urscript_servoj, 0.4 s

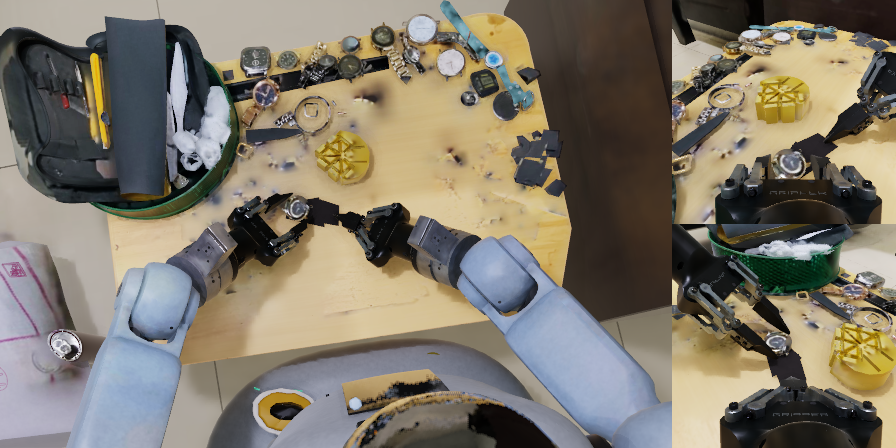R joints -72 68 2 93 -2 -16 -23, 360 3 10, 47 62 -63, 80 -60 0, 0. L joints 69 -64 -10 -90 3 13 35, 382 58 15, 43 -64 -64, -84 -55 -1, 44. Camera 121 43 1341, 17 -3 -99, -16 -99 0
servoj([-1.2511, 1.1848, 0.0339, 1.6175, -0.0406, -0.2847, -0.4036]) # right
rq_move(255) # right
servoj([1.2121, -1.1240, -0.1674, -1.5772, 0.0477, 0.2254, 0.6176]) # left
rq_move(146) # left

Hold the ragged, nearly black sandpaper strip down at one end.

servoj([-1.2530, 1.1836, 0.0335, 1.6186, -0.0411, -0.2921, -0.4038]) # right
servoj([1.2163, -1.1439, -0.1463, -1.5895, 0.0652, 0.2563, 0.6028]) # left
rq_move(200) # left
